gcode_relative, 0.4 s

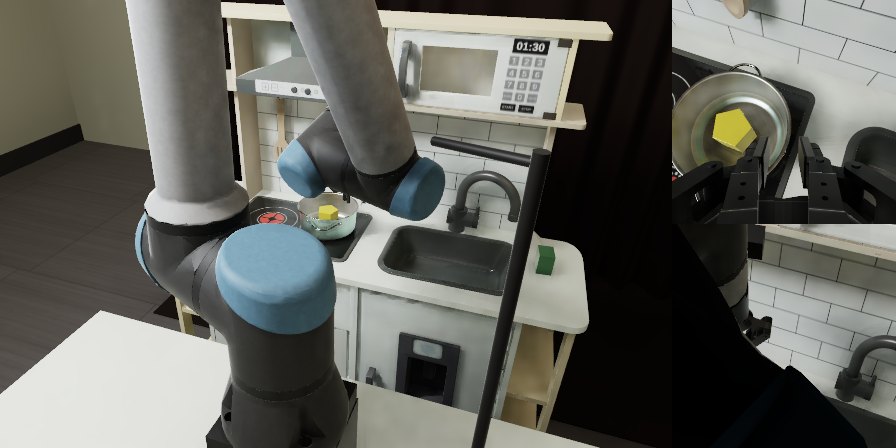R 443 60 95, 52 20 -83, 35 -94 0, 23. Camera -379 -203 520, 82 30 -49, 35 -94 1

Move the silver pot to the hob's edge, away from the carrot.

G91 G1 X1.1 Y0.5 Z-3.9 A0.3 B0.1 C0.2 S23.2
